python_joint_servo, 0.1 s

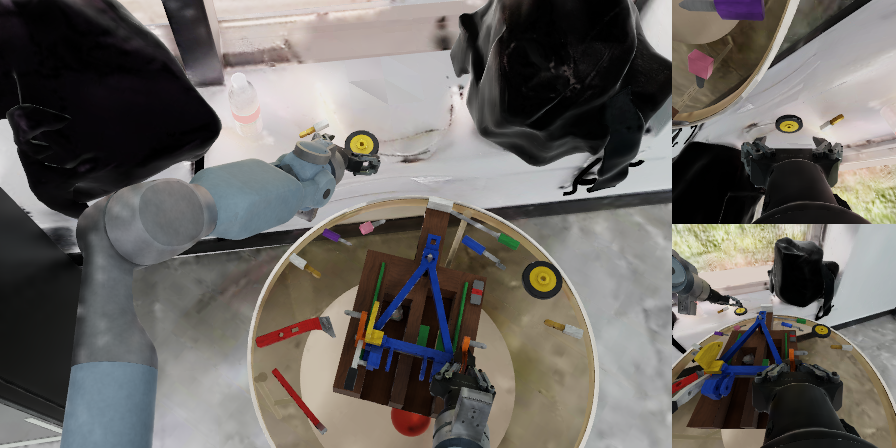R joints -143 -57 78 132 111 27 73, 436 -76 163, 74 10 -66, 14 -99 0, 9. L joints -34 -66 112 -59 43 -2 12, 770 243 65, 70 -5 -71, 7 100 0, 94. Camera 129 17 1232, 37 15 -92, 39 -92 0
right.servo_j([-2.492, -0.989, 1.361, 2.301, 1.938, 0.469, 1.281])
right.gripper.move(0.009)
left.servo_j([-0.590, -1.151, 1.963, -1.028, 0.752, -0.027, 0.212])
left.gripper.move(0.094)

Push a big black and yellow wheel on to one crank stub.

right.gripper.move(0.000)
left.servo_j([-0.565, -1.163, 1.958, -0.993, 0.750, -0.020, 0.207])
